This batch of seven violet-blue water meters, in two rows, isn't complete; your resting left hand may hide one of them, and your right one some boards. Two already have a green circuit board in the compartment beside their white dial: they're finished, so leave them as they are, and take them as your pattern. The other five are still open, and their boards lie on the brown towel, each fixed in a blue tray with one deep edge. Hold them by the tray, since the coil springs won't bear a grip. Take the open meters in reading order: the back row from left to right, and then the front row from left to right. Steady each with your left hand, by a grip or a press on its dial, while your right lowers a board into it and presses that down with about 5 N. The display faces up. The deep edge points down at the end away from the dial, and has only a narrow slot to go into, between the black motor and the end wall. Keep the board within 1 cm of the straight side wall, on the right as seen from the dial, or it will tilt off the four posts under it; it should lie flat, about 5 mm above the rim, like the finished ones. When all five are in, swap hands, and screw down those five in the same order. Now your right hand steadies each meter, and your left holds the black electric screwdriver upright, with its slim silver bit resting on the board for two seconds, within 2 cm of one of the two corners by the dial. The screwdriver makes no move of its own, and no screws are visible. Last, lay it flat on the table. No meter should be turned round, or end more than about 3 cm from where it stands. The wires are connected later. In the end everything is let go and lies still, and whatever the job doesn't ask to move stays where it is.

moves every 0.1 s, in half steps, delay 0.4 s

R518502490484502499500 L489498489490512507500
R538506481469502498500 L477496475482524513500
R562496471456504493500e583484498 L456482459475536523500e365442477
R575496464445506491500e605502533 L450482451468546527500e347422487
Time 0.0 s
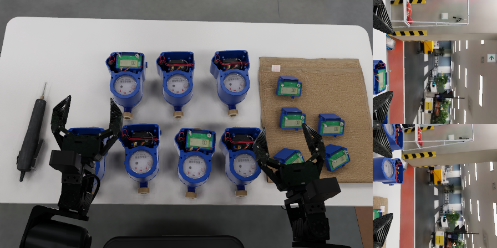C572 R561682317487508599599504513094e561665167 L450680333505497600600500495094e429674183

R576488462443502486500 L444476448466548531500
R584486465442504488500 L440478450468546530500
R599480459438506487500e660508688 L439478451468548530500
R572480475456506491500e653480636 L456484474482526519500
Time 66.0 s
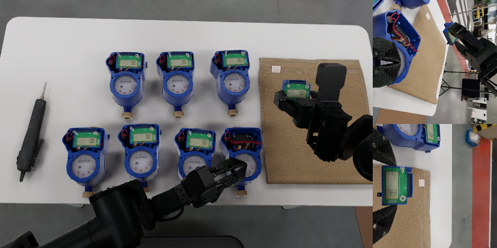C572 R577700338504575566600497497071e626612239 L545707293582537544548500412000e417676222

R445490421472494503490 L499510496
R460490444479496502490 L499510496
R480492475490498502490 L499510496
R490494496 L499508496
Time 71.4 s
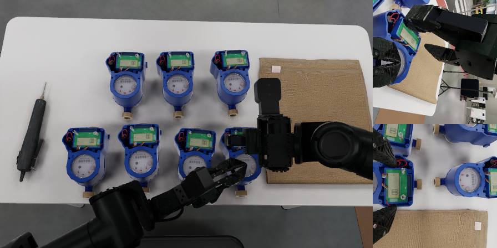C572 R546707309498595531600501504065e618616253 L545707292582536544547500412000e417676222

R503508489 L497508497
R501506490 L497508497
R501506490 L497508497
R501506490 L497508497
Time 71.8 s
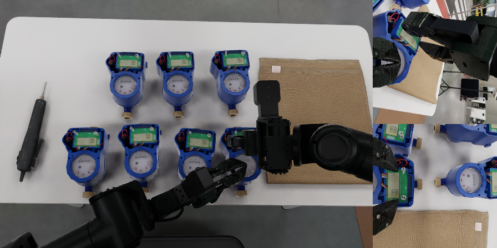C572 R546709309498595532600501504053e618616253 L545707292582536544547500412000e417676222

R501506490 L497508497
R501506490 L497508497
R503506491 L497508497
R501506493 L497508497
R501506493 L499508499
R501506493 L497508497
R501506493 L497508497
R501506493 L497508497
R501506493 L497508497
R501506493 L497508497
R501506493 L497508497
R501506493 L497508497
R500476494 L497508497
R499446496 L497508497
R476438530513492504493 L491478497500502503500
R453446557524484507493 L484448496
R431470564530476510484 L455436509506514508514
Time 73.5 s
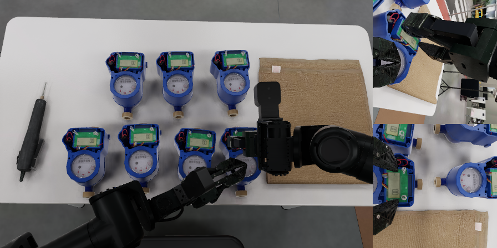C572 R546709308498595531600501504053e618616253 L545707292582536544547500412000e417676222

R417482576533472512487 L431432525514528511511
R417492573533472512481 L404444541520534517510
R419494574534472511486e475534523 L400448539520536517500
R419498572534472511481e473538521 L399452538521538518507
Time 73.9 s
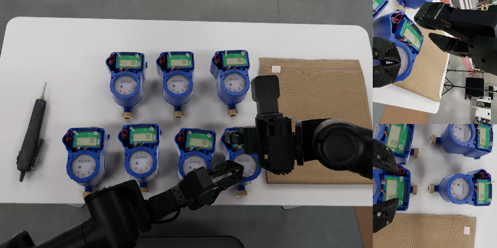C572 R540701312493592538599503512046e618615254 L542705290582541540544500410000e413674223

R417496573533472512486 L399458538521538518507
R419502572533472512476 L396466538521538518512
R423512570531474511481 L394474536520538520509
R440518553524480507489 L396480535520538520512
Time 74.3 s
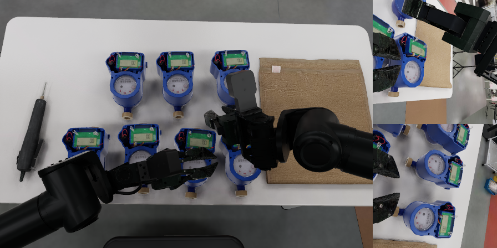C572 R524699327476579556594505534027e613619259 L523699294584549523519512403011e397661233

R455514543518486507500 L397482536520540520508
R478506526510492504500e486522503 L396486535519540521512
R496500513e496514499 L396488535519538521509
R499490510 L397488534519538521512
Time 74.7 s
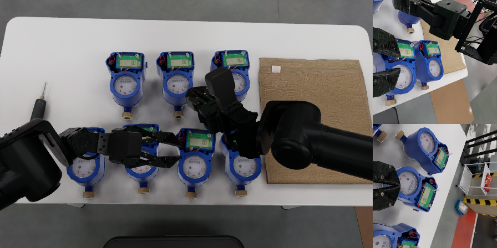C572 R507701340457563565585502553000e607626263 L501695298580559505488523403023e385646238

R499488510 L397488534517540520509e506492523
R500490508 L396488535519540518512e513496527
R499488510 L399488538519538518509
R500490508 L397488536519538521512
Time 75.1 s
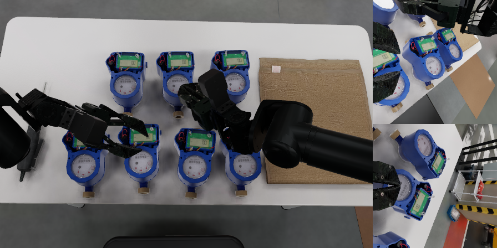C572 R503703343453559566582501558000e604629264 L479695303569572490457529414035e382639241

R500494506 L401488535520540520508
R500496503 L400496534519540518512
L397502534517540520509
L400512534517540520518e526472551
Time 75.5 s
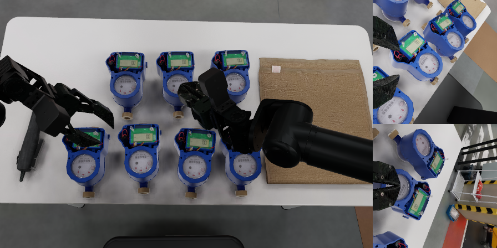C572 R503703344453558566582501557000e604630264 L456695308552583480431527433047e384637247

L401518535517540520514e529468553
L397530531516538521510
L403538531516538521500
L407544526519534524510
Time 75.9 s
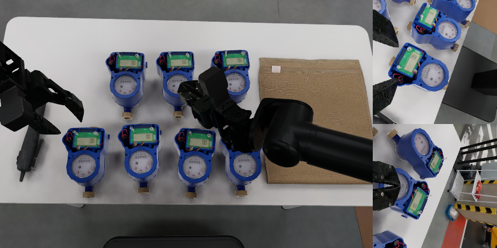C572 R503702344453558567582501557000e604629264 L434697312533592477411522459060e389635255

L451522522510522510509
L447518526509526506507e505378544
L427522526509532511500e507394538
L405528522507534515500e503418525
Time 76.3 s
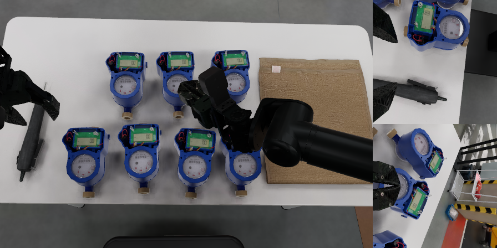C572 R503702344453558567582501557000e604629264 L412706317511597480401508487072e396631265

L417514519507528513500e502438516
L435502515504522510500e500456511
L463490509503514506500e500474506
L494488503
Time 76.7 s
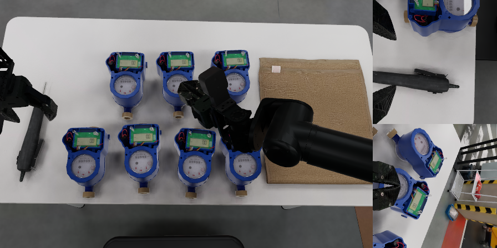C572 R503702344453558567582501557000e604629264 L407712320505599485400504497080e396623269

L510492501
L510494501
L510494501
L507496501
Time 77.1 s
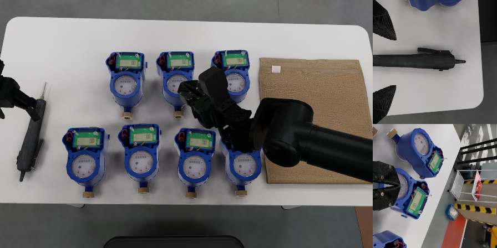C572 R503702344453558567582501557000e604629264 L397713322498599487400499506080e396616270

L504496501
hold
hold
hold
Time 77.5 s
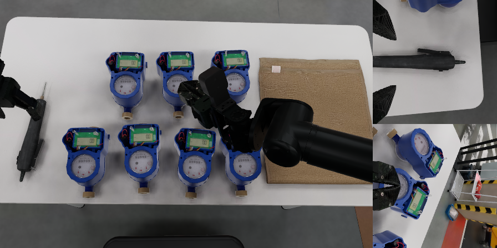C572 R503702344453558567582501557000e604629264 L398713322498599487400499507080e396616270

hold
L501526504499500499490
L500552508499500499490
L500566503497500500484
L494568497497500503488
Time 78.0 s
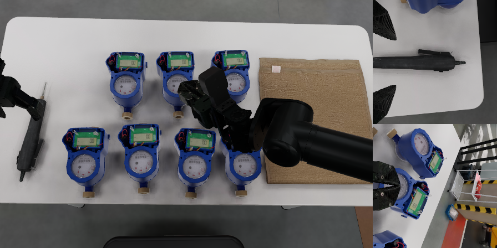C572 R503702344453558567582501557000e604629264 L398713322499599487400499507080e396616270

L496560493499498501493
L496554487
L493546487e511510506
L496544490e516508507
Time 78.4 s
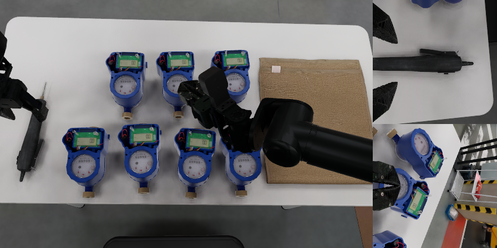C572 R503702344453558567582501557000e604629264 L399722324499599487400500508067e400619273

L484522493499502504460
L490508496499500504460
L496502499499500501464
L499502499500500500482
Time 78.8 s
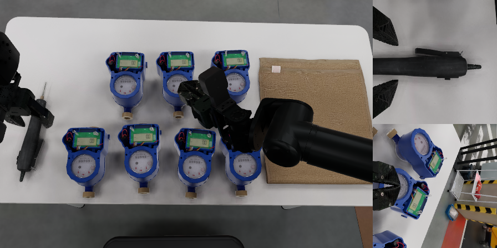C572 R503702344453558567582501557000e604629264 L400732323501599487400502507063e403623274

L500502497500500500487
L500502497500500500487
L500502497500500500487
hold
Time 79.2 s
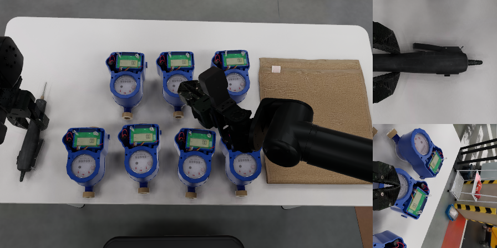C572 R503702344453558567582501557000e604629264 L398733322499599486400500508034e405623275

hold
hold
hold
L499474499
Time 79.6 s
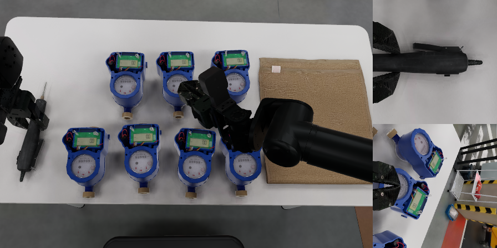C572 R503702344453558567582501557000e604629264 L398733322499599487400500508034e404623274

L499444499
L506394508
L517362514503498497490
L537352517
L550356515503498497490
L557358511504498496490e489414494
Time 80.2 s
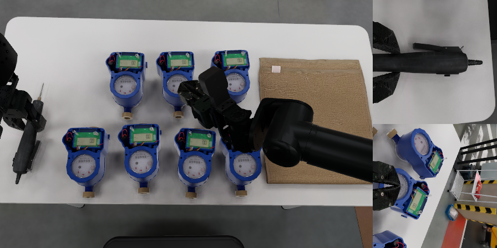C572 R503702344453558567582501557000e604629264 L398727320498599485400499508034e401620273

L547360507501498499490e493398493
L542366505499494499490
L552374509500490494490
L562398519496478484490
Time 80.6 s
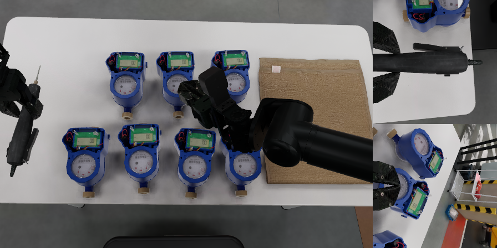C572 R503702344453558567582501557000e604629264 L408700321502599485400503506034e397608271

L571418525491470477490
L564454532490462473490
L560478533488458469490
L561496535485456466490e492536503
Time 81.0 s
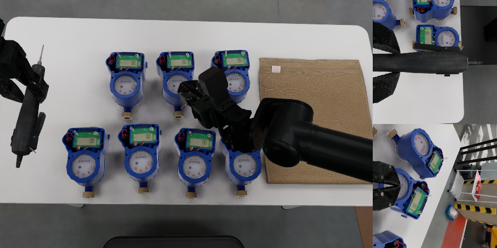C572 R503702344453558567582501557000e604629264 L421675321511598483401511499034e398592271

L565504533484458465490e476540493
L578500529485458458490
L584494532487458459490
L581490532487456459490
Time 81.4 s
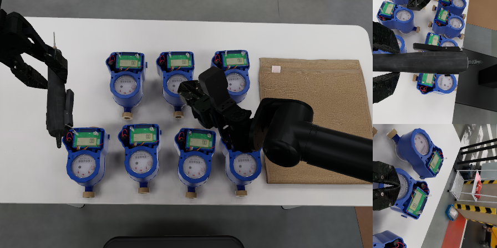C572 R503702344453558567582501557000e604629264 L438666328538591481410532470034e404589274

L582490530485458458490
L581490529485458458490
L581492532485458458490e472520481
L575492529485458458490e472526481
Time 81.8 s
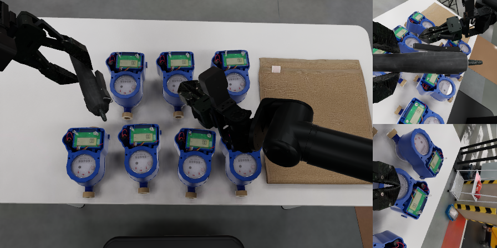C572 R503702344453558567582501557000e604629264 L453667335567574489436549441034e399596273

L575486532485456455490
L570484535485456455490
L564488535485456455490
L557492536484454453490
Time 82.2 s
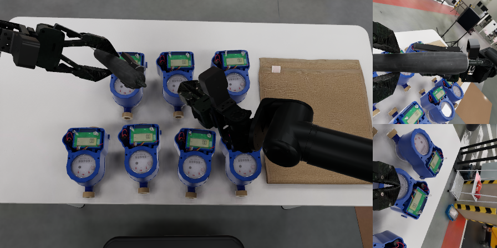C572 R503702344453558567582501557000e604629264 L468667342586551508474555420034e395599270

L553492535484454453490
L551492536484454453490
L556492535485454452490e521562510
L556490535485456452490e531570514
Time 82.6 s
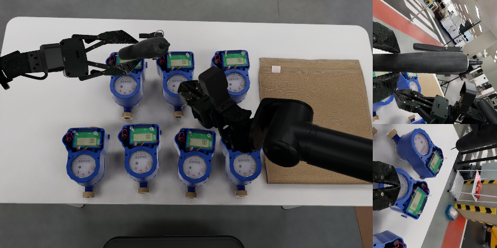C572 R503702344453558567582501557000e604629264 L481666350591525535520547414034e392605268

L553490535485456452490
L546486528488464461490
L540488519493474470490
L519484513497486483490
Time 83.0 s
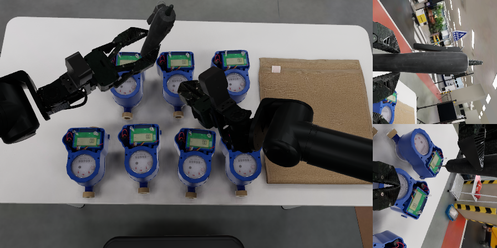C572 R503702344453558567582501557000e604629264 L489667359577503564561524425034e396616270

L509484506501498493490
L500482506
L500482506
L500482506
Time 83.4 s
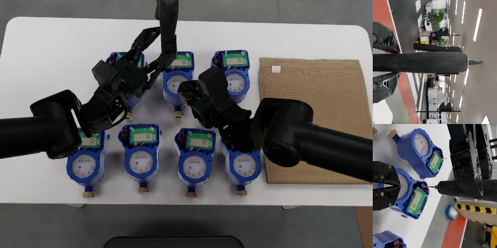C572 R503702344453558567582501557000e604629264 L497667364559493581581501441034e404626273

L500482506
L501486504
L500490503
L501494501
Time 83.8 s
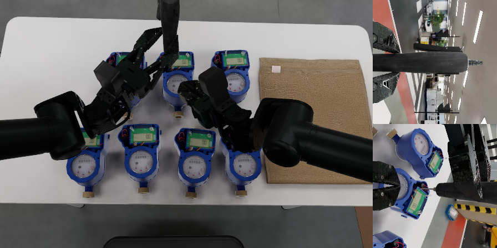C572 R503702344453558567582501557000e604629264 L497667364558493581581500441034e404627273

L501496501
hold
hold
hold
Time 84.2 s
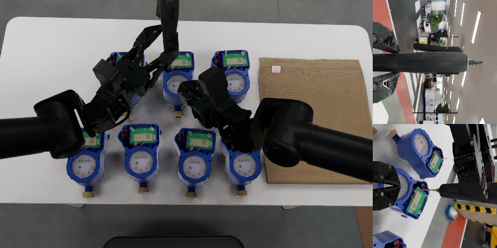C572 R503702344453558567582501557000e604629264 L497666365558491581581500441034e404627273

hold
R490516516 L501512501
R481532531 L503526503
R483536520 L500534497
R493532507 L497530494
R500528494 L496522493
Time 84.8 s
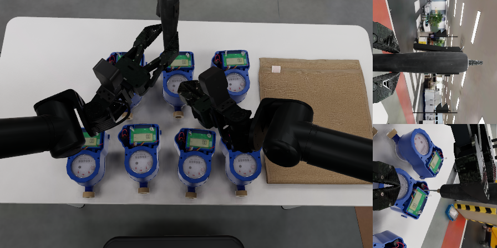C572 R503702344453558567582501557000e604629264 L497665365558491581581500441034e404627273

R501524490 L497520492
R501516490 L497514494
R503510494 L499510499
R501510496 L499510499
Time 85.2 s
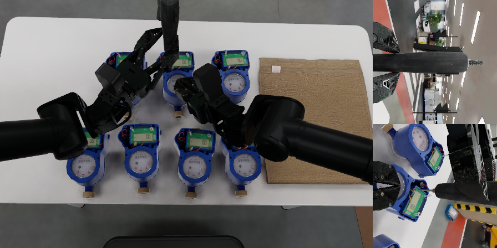C572 R501707349453557567582501557000e599632266 L497669365558491581581500441034e406630273

R501510496 L499510499
R501510496 L499508499
R501510496 L499508499
R501510496 L500508497
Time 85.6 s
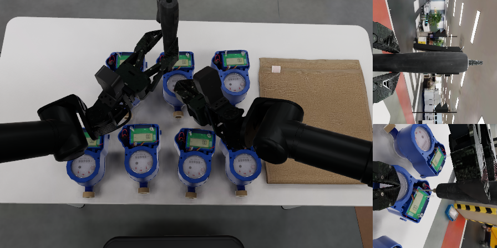C572 R501708348453557567582501557000e599633266 L497670364559490581581500441034e407631273

R503508494 L500508497
R503508494 L500508497
R503508494 L500506497
R503508494 L500506497
R503508494 L500506497
R503508494 L500506497
R503508494 L501506499
R503508494 L501506499
R503508494 L501506499
R503508494 L501506499
R503508494 L501504499
R503508494 L501504499
R503508494 L501504499
R503508494 L501504499
R503508494 L501504499
R503508494 L501504499
R503508494 L501504499
R503508494 L501504499
R503508494 L501504499
R503508494 L501504499
R503508494 L501504499
R503508494 L501504499
R503508494 L501504499
R503508494 L501504499
R503508494 L501504499
R503508494 L501504499
R503508494 L504492504
R503508494 L509480508
R506480494 L510458507
R510452493 L507438504
R541448498501510501500 L535440507506502497490
R565452508506520503500 L564450512507504496490
R598480500501526501500 L603468509504510496490
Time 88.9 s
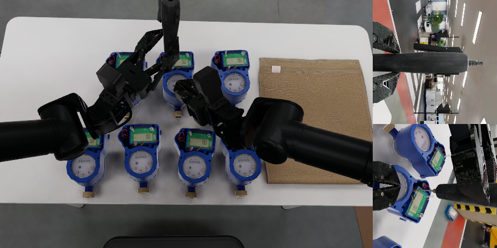C572 R501708348453557567582501557000e600633266 L498671365558493581581500442034e407630274

R610488496501528501500 L615476514504508496490e567528521
R622492499501532501500e552502436 L622478513506510494490e575536518
R619492496500532503500e546502436 L618478514504508493490
R593492499501524501500 L588478516504504496490
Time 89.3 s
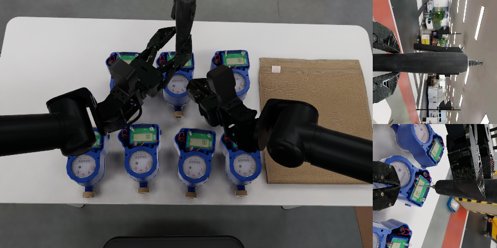C572 R512703347460558571587500550000e606629261 L507667364561494579579500439034e410628276

R571490502501518501500 L565474513504504496490
R531488502503510503500 L527474515504500496490e521512498
R510488504 L506472514506498494490e503508497
R496488504 L494472514506498494490
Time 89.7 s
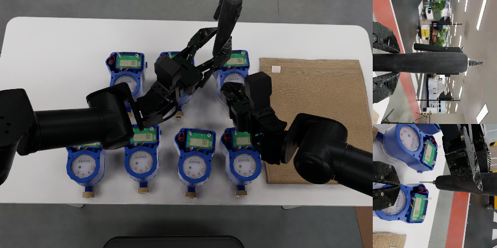C572 R536703346475558577595500530000e615629251 L531668365567494574575500433034e424633280

R497488506 L496470513504498496490
R497488506 L497470509
R497488506 L497468509504500496490
R499490504 L497474509
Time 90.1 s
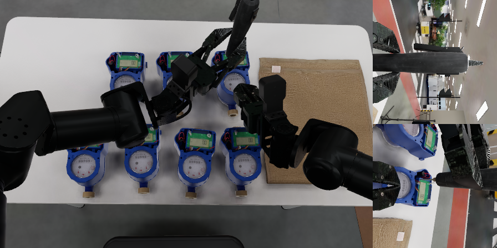C572 R542703345480558579597500524000e618628247 L538669365568494573574500432034e430636280

R499494504 L497486506
R500496503 L499492504
R500496503 L500496503
hold
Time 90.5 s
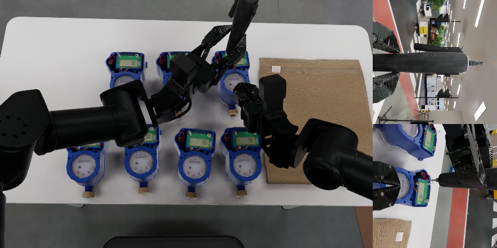C572 R542703346480558579597501524000e618628247 L537667366567492573574500432034e430635280

hold
hold
hold
R495516517 L500512500
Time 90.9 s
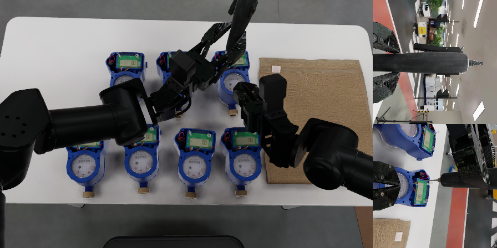C572 R542702346480557579597501524000e618628247 L537666367567492574574500433034e430635280

R489532534 L501524501501500496490
R490536527 L500532497
R497534509 L497534494
R501530493 L494524494
R501526487 L496520493
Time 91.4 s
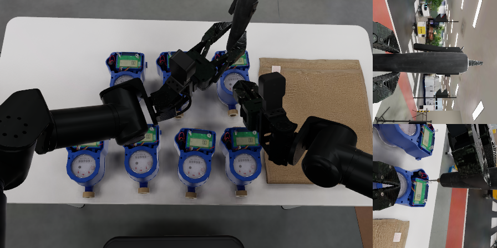C572 R541703348480557580597501524000e617629248 L537666367567490573574500432034e430636280

R500516489 L500514494
R500510494 L500510497e496512493
R500510494 L501510496e496512493
R500510494 L499510496
